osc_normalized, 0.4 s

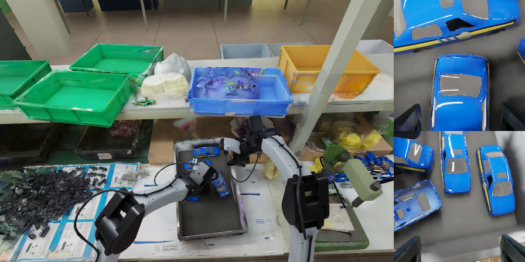R 467 -153 171, 26 57 -78, 96 -7 27, 67. L 407 -11 71, 60 -4 -80, -19 -98 -9, 67. Camera -80 -21 890, 70 0 -71, -3 -100 -3

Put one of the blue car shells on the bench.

[0.000, 0.000, 0.000, 0.000, 0.000, 0.000, -0.34, -0.002, -0.001, 0.000, 0.000, 0.003, -0.010, -0.37]
